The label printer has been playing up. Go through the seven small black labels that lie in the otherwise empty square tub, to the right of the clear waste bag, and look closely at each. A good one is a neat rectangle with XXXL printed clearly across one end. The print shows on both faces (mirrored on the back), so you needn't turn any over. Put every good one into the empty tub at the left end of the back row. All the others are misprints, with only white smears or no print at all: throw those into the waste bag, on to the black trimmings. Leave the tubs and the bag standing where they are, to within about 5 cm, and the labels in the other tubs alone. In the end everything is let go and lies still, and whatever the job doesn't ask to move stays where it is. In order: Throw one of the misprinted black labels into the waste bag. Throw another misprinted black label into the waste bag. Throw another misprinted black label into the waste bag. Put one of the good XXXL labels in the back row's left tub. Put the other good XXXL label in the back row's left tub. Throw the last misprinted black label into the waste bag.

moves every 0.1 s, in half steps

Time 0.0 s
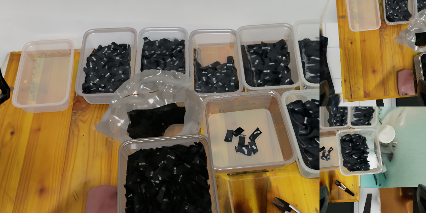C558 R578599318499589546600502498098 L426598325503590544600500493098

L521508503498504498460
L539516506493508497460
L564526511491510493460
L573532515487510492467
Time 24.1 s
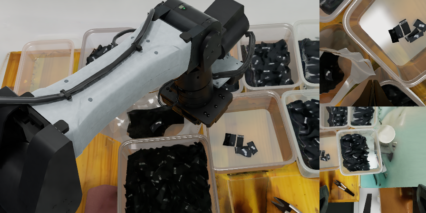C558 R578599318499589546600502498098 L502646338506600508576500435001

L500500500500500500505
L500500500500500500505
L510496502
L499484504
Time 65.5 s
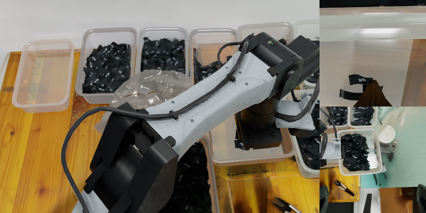C558 R578599318499589546600502498098 L529667337501600502507501400009

L501430506510498488539
L501436506508496489521
L501438508508494489500
L504442512508492487500
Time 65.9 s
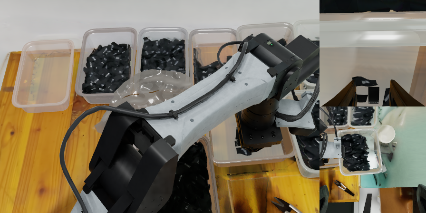C558 R578599318499589546600502498098 L530667338502600503507503400038

L502446516508490487500
L502446516508488487500
L502446516508488487500
L502446512508490489500
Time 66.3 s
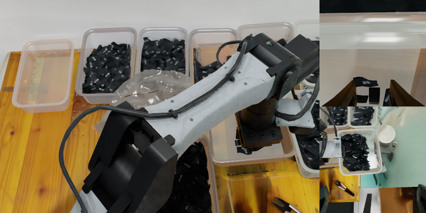C558 R578599318499589546600502498098 L530667338503600504508503400038

L502446512506490489500
L502446512506490489500
L502446512506490489500
L501446510506492489500
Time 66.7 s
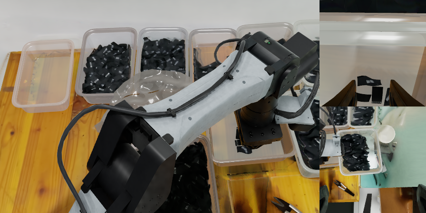C558 R578599318499589546600502498098 L530666340504600505511504401038

L501450504505496491500
L502462498503498493500
L503482493
L501502492
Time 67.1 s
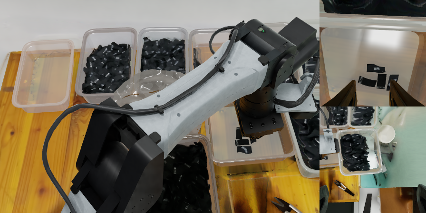C558 R578599318499589546600502498098 L530659341508599509514507401038

L501510492
L501510494
L501508494
L501508494
L501508496
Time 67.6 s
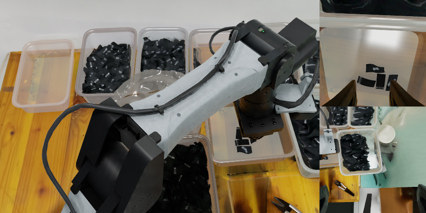C558 R578599318499589546600502498098 L530660341508599508514507401038

L500508498
L500508498
L500508500
L500508500
L500508500
L500506500
L500506500
L500506500
L500506500
L500506500
L500514500
L500520498498498502500
L498530498497498505500
L497538496495498507500
L498534498497498507500
L498528500
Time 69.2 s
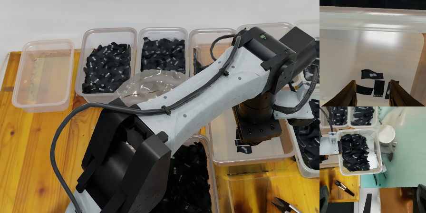C558 R578599318499589546600502498098 L529665340505600505513504401038

L501514504500498502500
L503514504
L500518502498498502500
L503520504
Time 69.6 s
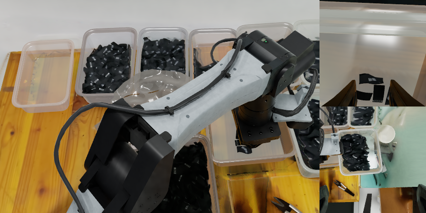C558 R578599318499589546600502498098 L529667340504600504513503401038

L503514504
L505516505500498502500
L503514504
L503514504
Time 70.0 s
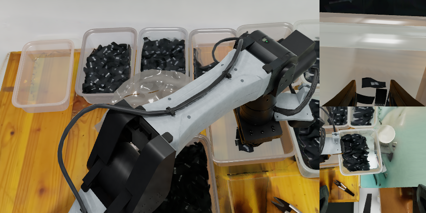C558 R578599318499589546600502498098 L530667341505600505513504401038

L498516500
L496516501
L496514499
L496516499
L496514499
L496514499
L496514499494498503500
L496512499490498501500
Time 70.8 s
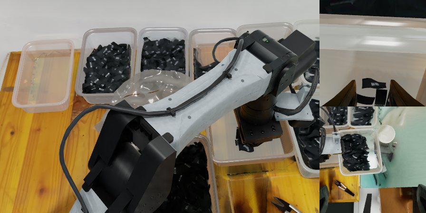C558 R578599318499589546600502498098 L530667341504600504514504401038

L496512499490498501495
L497512492492500501495
L493512493494500501490
L493512495494500503490
